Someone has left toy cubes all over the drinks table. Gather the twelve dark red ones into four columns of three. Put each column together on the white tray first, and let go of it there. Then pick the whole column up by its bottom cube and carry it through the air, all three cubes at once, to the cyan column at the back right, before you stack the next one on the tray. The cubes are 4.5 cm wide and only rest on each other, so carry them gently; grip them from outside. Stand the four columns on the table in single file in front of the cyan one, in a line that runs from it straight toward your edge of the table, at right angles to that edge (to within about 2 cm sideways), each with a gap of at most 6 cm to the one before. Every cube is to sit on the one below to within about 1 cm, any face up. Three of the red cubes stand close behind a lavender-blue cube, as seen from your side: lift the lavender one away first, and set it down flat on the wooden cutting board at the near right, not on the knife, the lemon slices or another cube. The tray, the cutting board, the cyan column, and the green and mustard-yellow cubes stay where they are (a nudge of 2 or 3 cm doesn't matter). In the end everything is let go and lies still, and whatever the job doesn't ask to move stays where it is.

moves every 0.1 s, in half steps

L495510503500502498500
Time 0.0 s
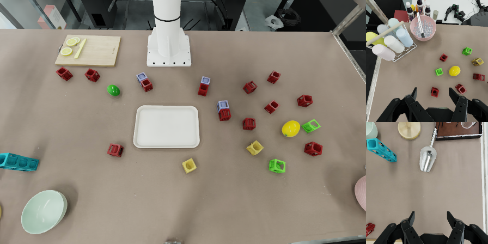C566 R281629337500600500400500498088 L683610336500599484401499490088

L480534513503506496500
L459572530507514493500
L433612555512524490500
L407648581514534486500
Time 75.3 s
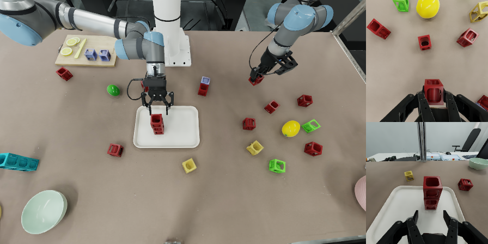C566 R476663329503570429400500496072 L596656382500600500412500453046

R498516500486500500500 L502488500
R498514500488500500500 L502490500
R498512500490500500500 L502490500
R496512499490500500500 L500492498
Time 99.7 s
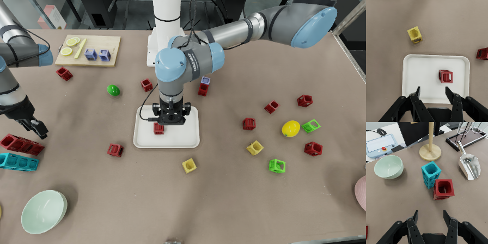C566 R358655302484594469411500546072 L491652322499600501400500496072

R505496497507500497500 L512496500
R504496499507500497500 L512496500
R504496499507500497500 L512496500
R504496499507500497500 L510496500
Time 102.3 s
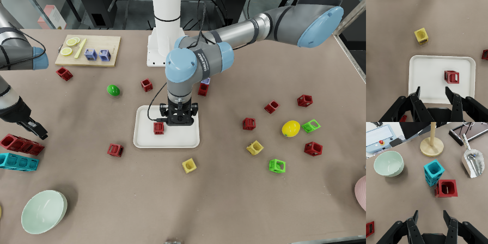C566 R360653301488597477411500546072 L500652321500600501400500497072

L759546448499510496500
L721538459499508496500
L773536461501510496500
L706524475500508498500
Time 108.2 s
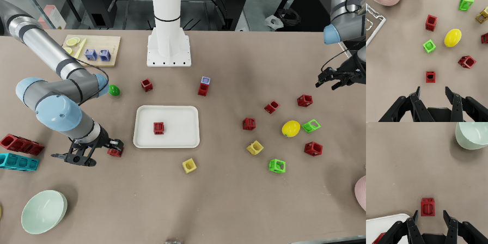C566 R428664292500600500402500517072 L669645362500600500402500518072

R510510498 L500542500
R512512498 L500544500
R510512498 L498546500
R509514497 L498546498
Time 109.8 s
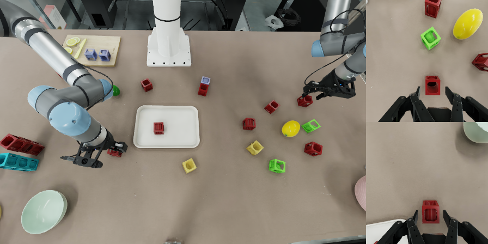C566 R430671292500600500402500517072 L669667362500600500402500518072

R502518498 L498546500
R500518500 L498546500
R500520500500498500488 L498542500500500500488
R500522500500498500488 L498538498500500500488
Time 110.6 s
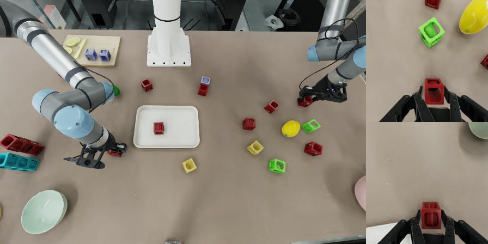C566 R430675292500600500401500517059 L669675362500600500402500518060

R500498500500500500460 L498500500500500500460
R500498500500500500460 L498500500500500500460
R500498500500500500460 L498500500500500500460
R500500500500500500460 L498500500500500500460
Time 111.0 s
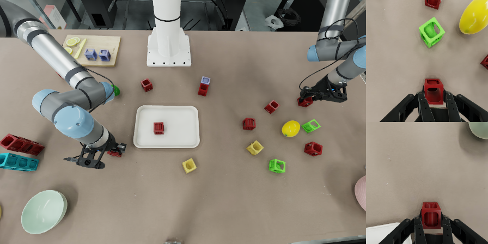C566 R430675292500600500401500517045 L669675362500600500402500518046

R500500500500500500460 L498500500500500500460
R500500500498500500460 L498500500500500500460
hold
hold
hold
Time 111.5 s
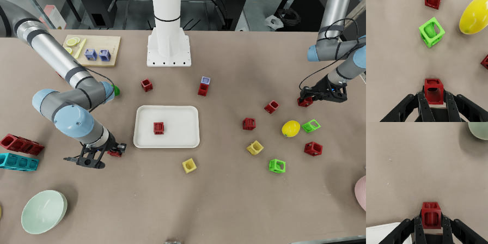C566 R430675292500600500401500517045 L669675362500600500402500518046

hold
R500496500 L498488500
R500490500 L498478500
R500484500 L498468500
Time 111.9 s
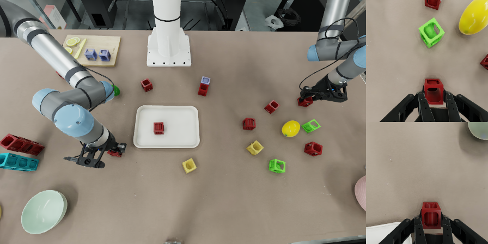C566 R430674292500600499401500517045 L669674362500600500402500518046

R498480500 L500460500
R498478498 L500456500
R496476497 L500454500
R497476495 L500452500
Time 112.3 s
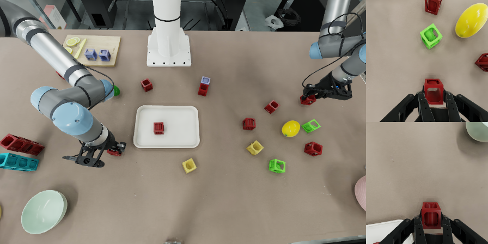C566 R431672292500600499401500517045 L669669362500600500402500518046

R498476498 L500452500
R498476498 L500452500
R498476498 L498452500
R497474495 L498452500
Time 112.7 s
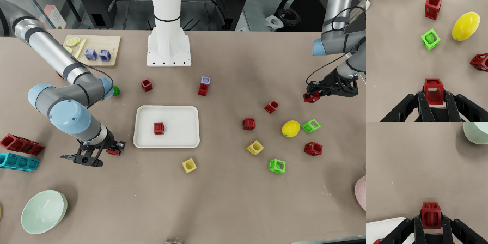C566 R431670292500600499401500517045 L669664362500600500402500518046

R497474495 L498452500
R497474495 L498452500
R496476497 L500452500
R498476498 L500452500
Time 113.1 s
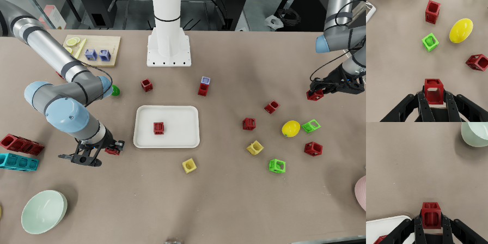C566 R431667292500600499401500517045 L669658362500600500402500518046

R498476498 L500454500
R498480498 L500464500
R497482495 L498466502
R497482495 L498468502
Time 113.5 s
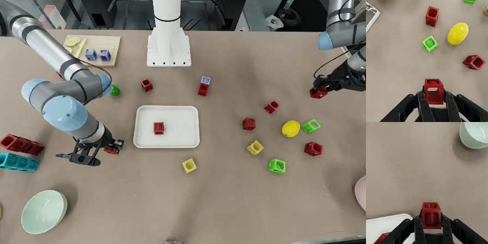C566 R431665292500600499401500517045 L669654362500600500402500518046

R497484495 L498470502
R496484497 L498470500
R498484498 L500472500
R498484498 L500472500
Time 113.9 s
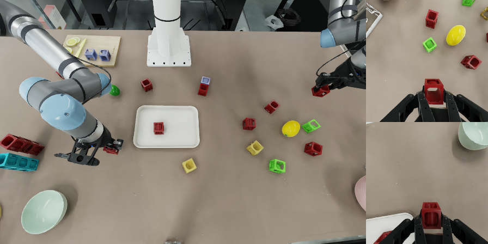C566 R431663292500600499401500517045 L669650362500600500402500518046

R498486498 L500474500
R496486497 L498476500
R496488497 L498478500
R496488497 L498480500
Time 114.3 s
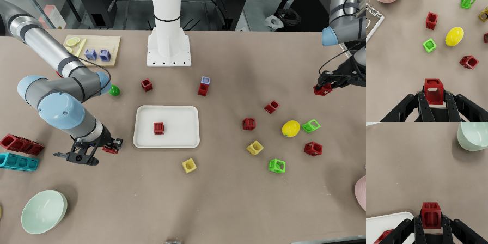C566 R431662292500600499401500517045 L669647362500600500402500518046

R497490495 L498482500
R499490496 L500484500
R499492496 L500486500
R498492498 L500488500
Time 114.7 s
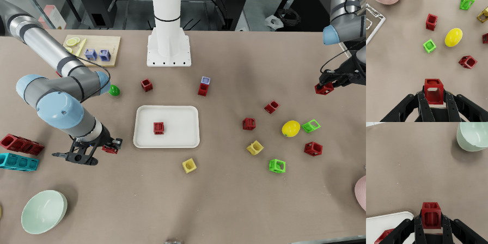C566 R430661292500600500401500517045 L669646362500600500402500518046

R498492498 L498488500
R499492496 L498488500
R499492496 L498490500
R499492496 L498490500
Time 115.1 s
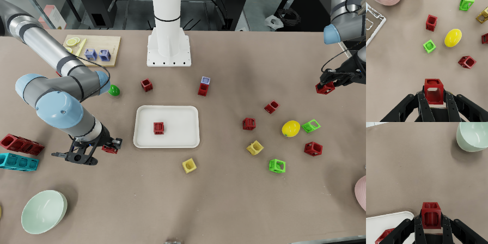C566 R430661292500600500401500517045 L669645362500600500402500518046

R498492498 L500490502
R500492498 L500490502
R500492498 L500490502
R500494498 L498490500
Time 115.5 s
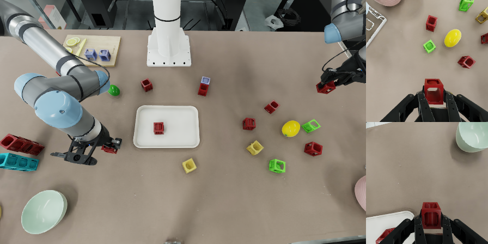C566 R430660292500600500401500517045 L669644362500600500402500518046

R500494498 L498490500
R500494498 L498490500
R500494498 L498490500
R500494498 L498492500
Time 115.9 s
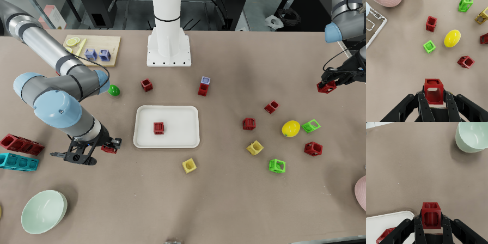C566 R430659292500600500401500517045 L669643362500600500402500518046

R500496498 L500494500
L500496500
hold
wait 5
R558500531502492500490
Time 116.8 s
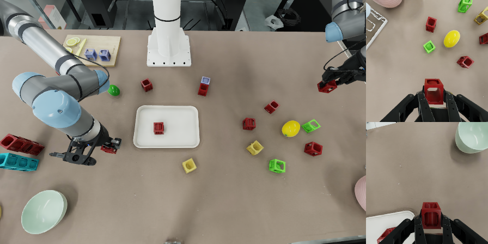C566 R430659292500600500401500517045 L669642362500600500402500518046

R682496609502476500490
R680496608502476500490
R772484681500462500490
R714486648500470500490
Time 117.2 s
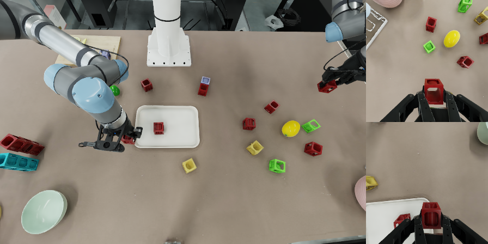C566 R452658304500600500400500507045 L669642362500600500402500518046

R711480657500470500490
R646484615500478500490
R595488579500486500490
R554494547500492500490
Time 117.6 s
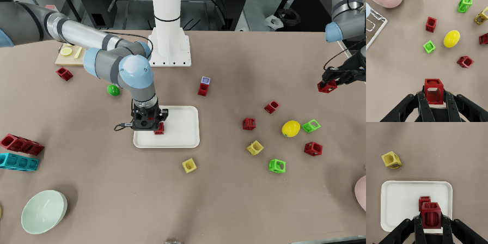C566 R472656319500600500400500497045 L669642362500600500402500518046

R526498526
R512500514
R507500509
R503500505
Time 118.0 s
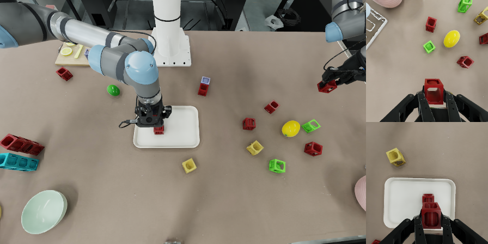C566 R474656321500600500400500496045 L669642362500600500402500518046

hold
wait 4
R502508490
R504514484
R508522477
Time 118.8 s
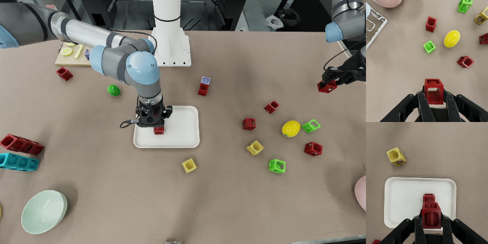C566 R475657321500600500400500496045 L669642362500600500402500518046

R510526473
R507528479
R504528484
R502524490
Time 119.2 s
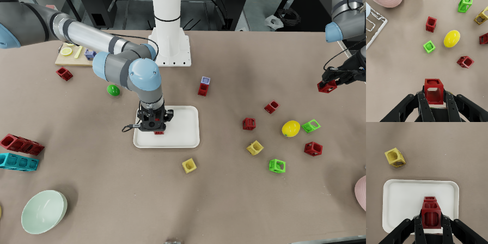C566 R476660318500600500400500496045 L669642362500600500402500518046

R501520494
R501516496
R500512498
R500508500500500500517
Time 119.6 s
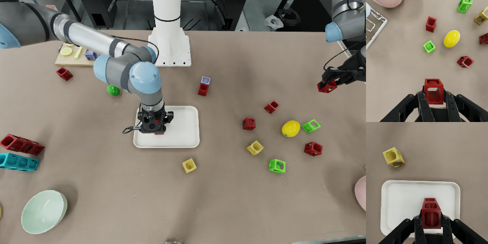C566 R476661318500600500400500496045 L669642362500600500402500518046

R500506500500500500517
R500504500500500500517
R500504500500500500517
R500502500500500500515
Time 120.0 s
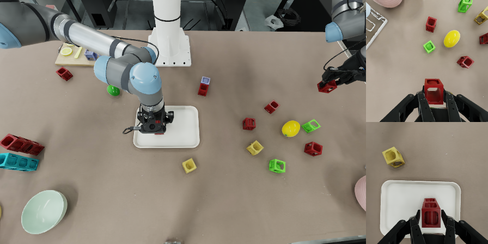C566 R476662318500600500400500496062 L669642362500600500402500518046

hold
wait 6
R500488500
R500476500
R500466500500500500510
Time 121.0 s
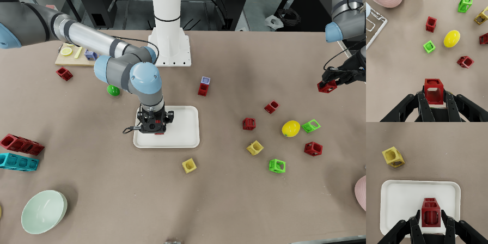C566 R476661318500600500400500496062 L669642362500600500402500518045

R500456500500500500510
R500452498500500500510
R500450498500500500510
R500450498
